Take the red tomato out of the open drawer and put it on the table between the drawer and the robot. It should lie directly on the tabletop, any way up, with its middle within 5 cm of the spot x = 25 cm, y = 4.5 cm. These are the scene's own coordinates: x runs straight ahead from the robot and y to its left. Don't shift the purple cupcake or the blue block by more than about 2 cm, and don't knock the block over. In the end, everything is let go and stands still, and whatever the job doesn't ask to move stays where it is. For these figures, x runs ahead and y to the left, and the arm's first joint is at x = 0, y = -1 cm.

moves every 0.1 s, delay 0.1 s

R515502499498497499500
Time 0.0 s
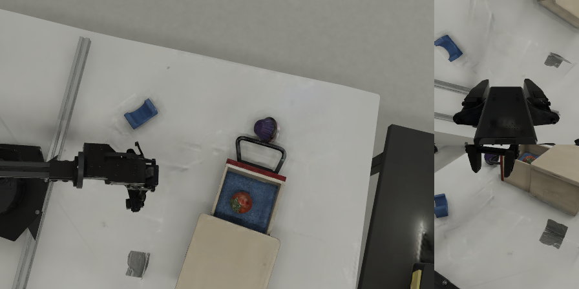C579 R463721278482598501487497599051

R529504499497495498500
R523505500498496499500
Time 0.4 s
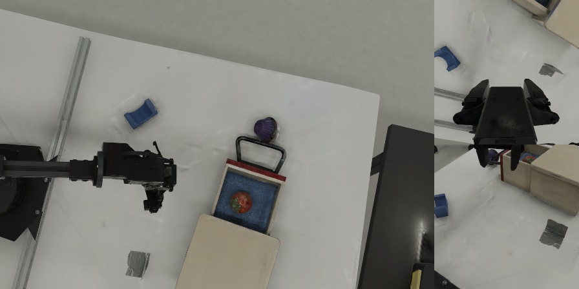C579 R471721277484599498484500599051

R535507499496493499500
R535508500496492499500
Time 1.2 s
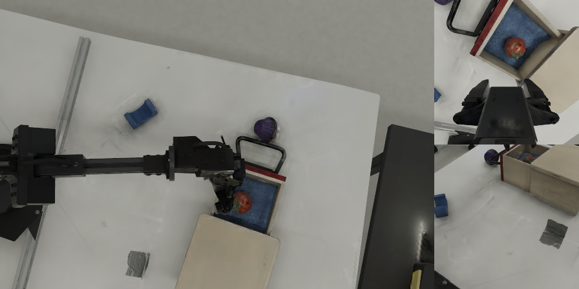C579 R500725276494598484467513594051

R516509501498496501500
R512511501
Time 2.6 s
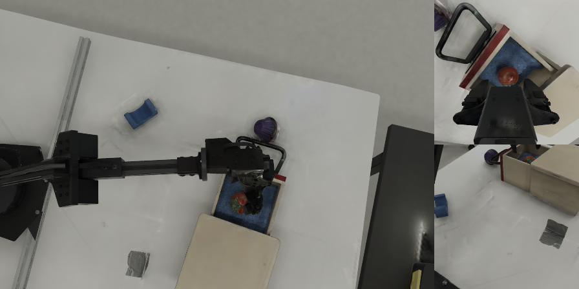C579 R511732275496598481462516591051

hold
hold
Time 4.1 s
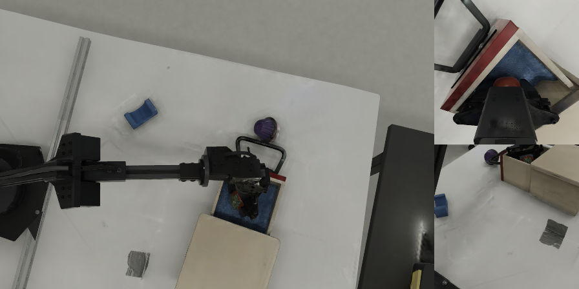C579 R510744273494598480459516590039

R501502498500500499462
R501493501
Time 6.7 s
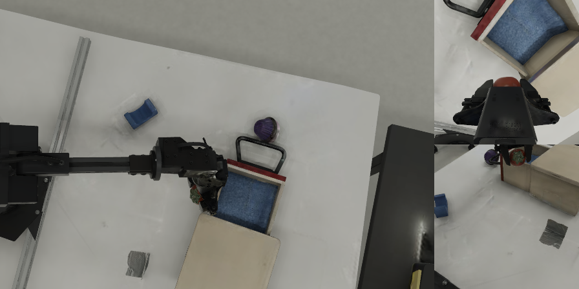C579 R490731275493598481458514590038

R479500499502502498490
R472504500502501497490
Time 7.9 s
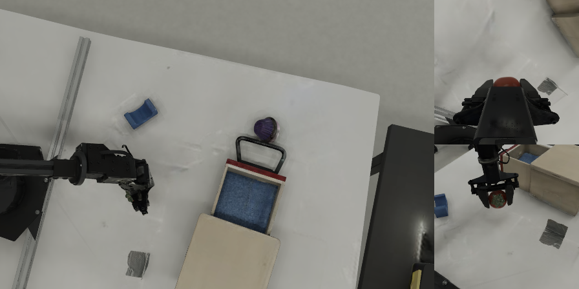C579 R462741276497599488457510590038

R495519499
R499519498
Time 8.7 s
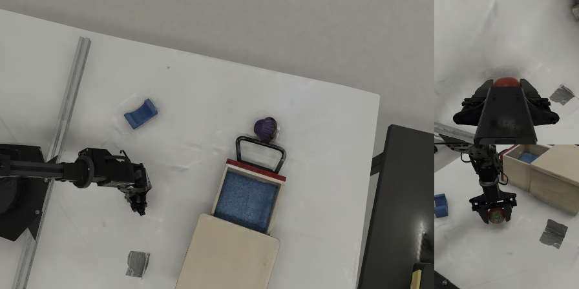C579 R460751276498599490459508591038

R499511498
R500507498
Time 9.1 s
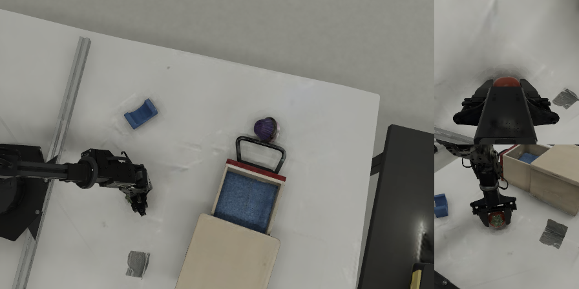C579 R460753276497599490459508591038

R500503498
R500503498
R500503498
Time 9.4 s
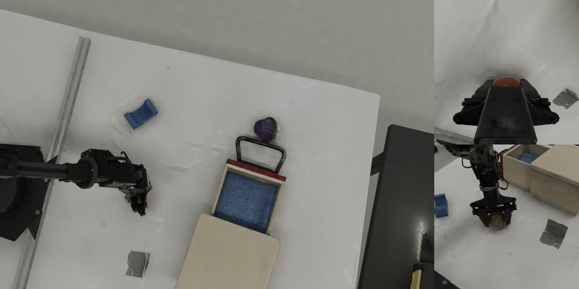C579 R460754276497599490459508591038

R500502498
hold
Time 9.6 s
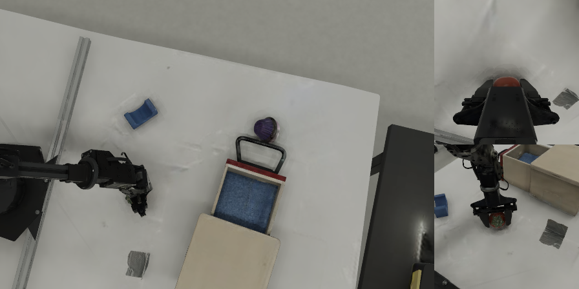C579 R460754276497599490460508591038

hold
hold
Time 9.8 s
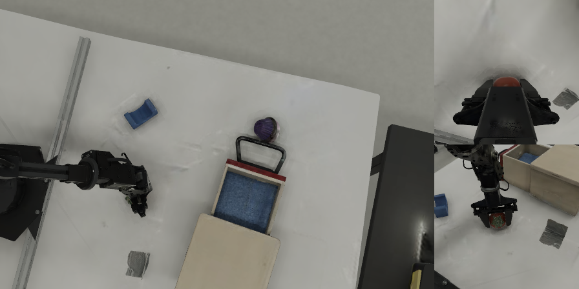C579 R460754276497599490460508591038

hold
R500500500500500500514
R500500500500500500514
R500500500500500500511
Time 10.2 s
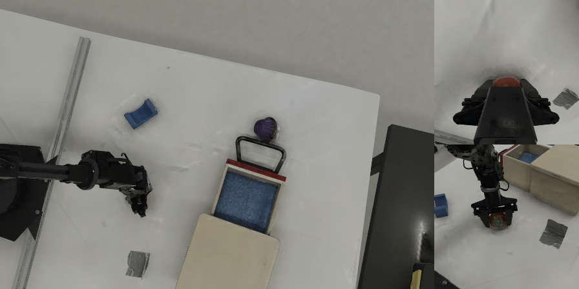C579 R460754276497599490460508591044

hold
hold
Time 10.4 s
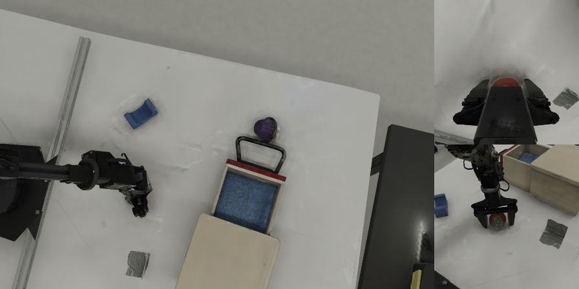C579 R460754276497599490460508591050

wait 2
R500486501
R500471501
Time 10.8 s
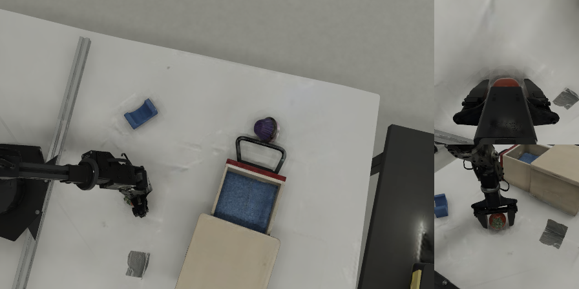C579 R460754276497599490460508591050

R499457502
R498450503
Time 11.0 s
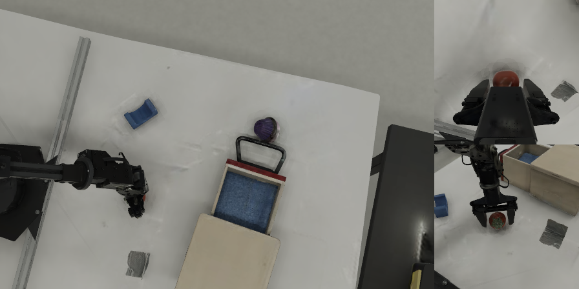C579 R458749275494599489461508592050

R496447503
R492447503
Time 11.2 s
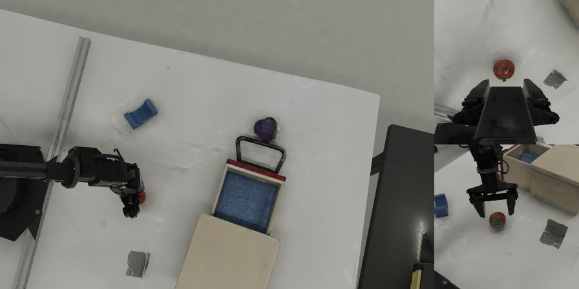C579 R457740275494599488462509592050

R496467503501498498500
R500487504501498498500
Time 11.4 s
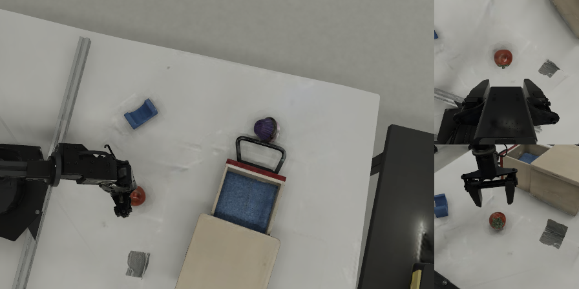C579 R456731274495599488462509592050

R500496503
R499497503
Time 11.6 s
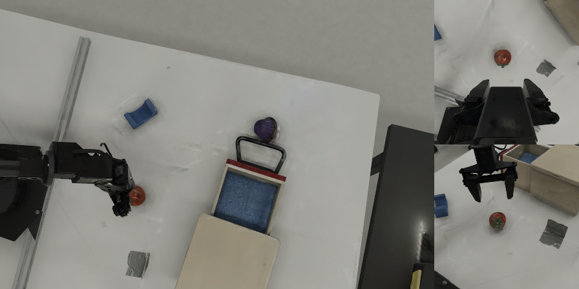C579 R456729275497599488462510592050

R500497504
R500497503
R500498502
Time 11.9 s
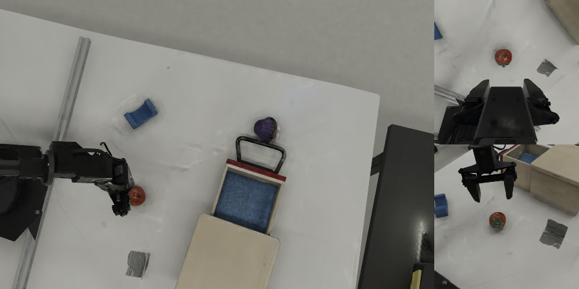C579 R456729275496599488462509592050

hold
hold
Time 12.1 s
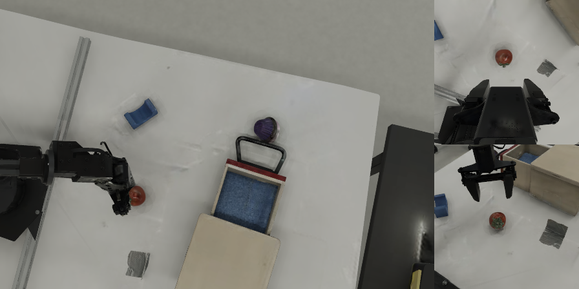C579 R456729275496599489461509592050

hold
hold
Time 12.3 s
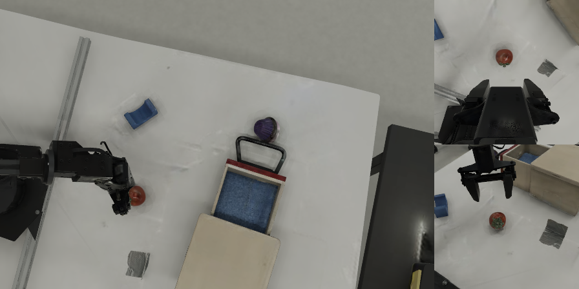C579 R456729275496599489461509592050

hold
hold
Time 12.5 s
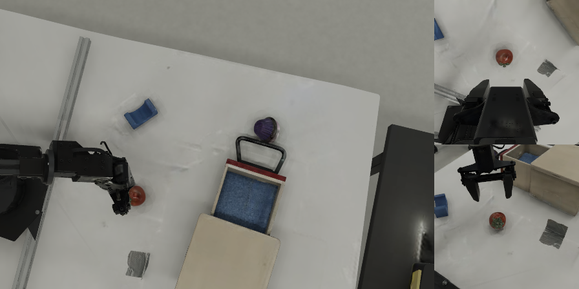C579 R456729275496599489461509592050

hold
hold
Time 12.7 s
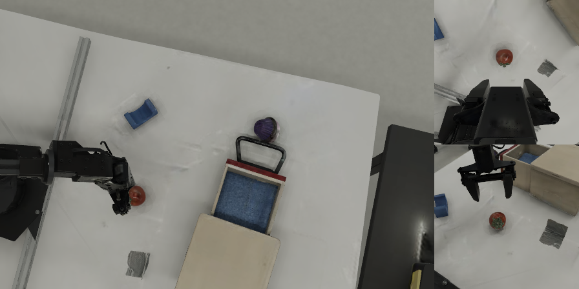C579 R456729275496599489461509592050

hold
hold
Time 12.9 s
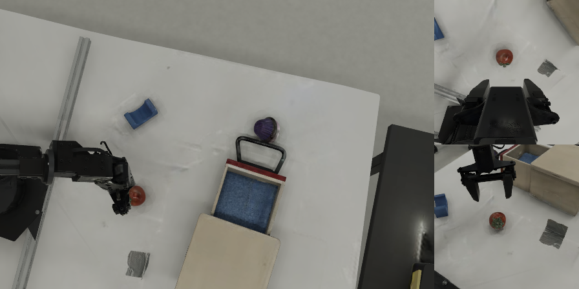C579 R456729275496599489461509592050

hold
hold
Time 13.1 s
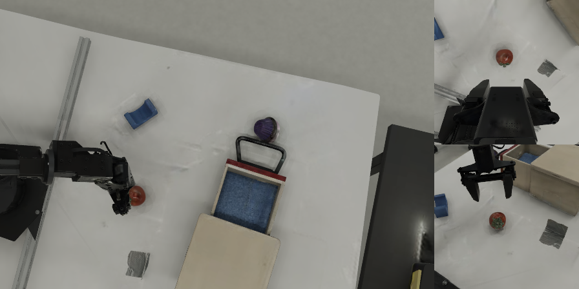C579 R456729275496599489461509592050

hold
hold
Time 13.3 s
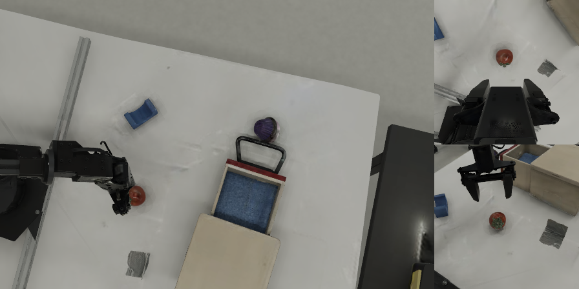C579 R456729275496599489461509592050

done
